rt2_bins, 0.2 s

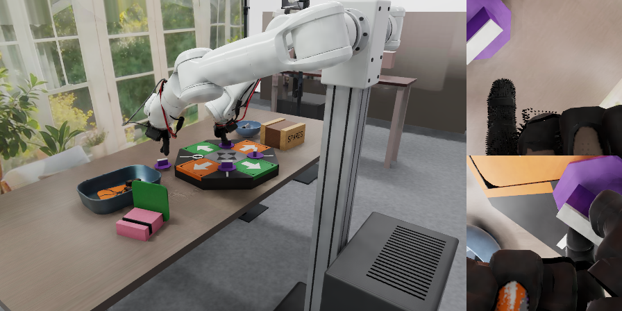R 513 -99 63, 0 1 -100, -53 85 1, 8, tips 1 -144 190, 7 -147 179, 0 -131 118, 8 -123 102, 20 -127 101. L 621 134 67, -12 6 -99, 89 -44 -13, 34, tips -34 138 191, -17 173 186, -19 132 96, -3 134 89, 8 132 78. Camera -325 938 550, 56 -73 -38, -79 -61 0

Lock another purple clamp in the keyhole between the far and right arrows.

0 128 128 128 128 128 128 165 120 134 131 125 119 135 128 128 128 128 128 128 128 128 128 128 128 128 128 128 128 153 128 128 128 128 128 128 128 128 128 128 128 128 128 128 128
